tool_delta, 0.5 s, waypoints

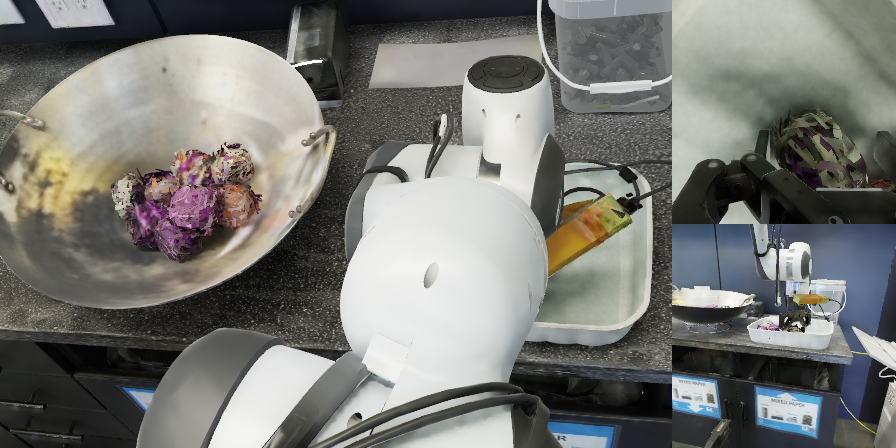R 45 848 534, -1 100 -2, -86 -2 -51, 78. Camera 873, -17 78 61, 98 21 0

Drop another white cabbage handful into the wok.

R494495502502498502460
